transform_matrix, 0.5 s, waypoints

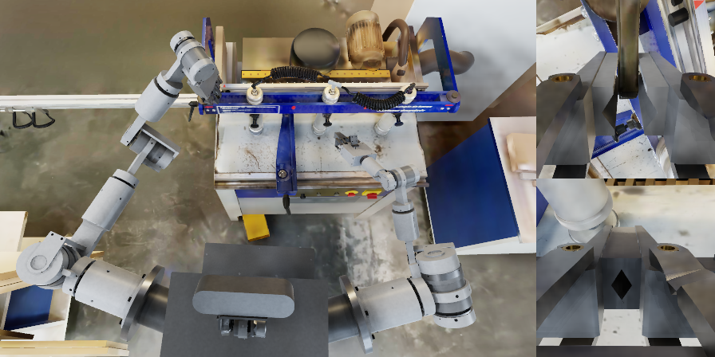R 586 -294 94, 72 30 -62, 26 -95 -16, 0. L 603 165 305, 19 -7 -98, 93 -32 21, 12. Camera 11 -28 1279, 31 0 -95, 5 -100 2
right matrix: 0.642 0.255 0.723 0.586 0.040 -0.953 0.300 -0.294 0.766 -0.164 -0.622 0.094; gripper: 0.000
left matrix: 0.326 0.925 0.193 0.603 0.945 -0.318 -0.072 0.165 -0.005 0.206 -0.978 0.305; gripper: 0.012

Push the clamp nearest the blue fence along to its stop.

right matrix: 0.641 0.259 0.722 0.610 0.046 -0.953 0.300 -0.289 0.766 -0.159 -0.623 0.094
left gripper: 0.000
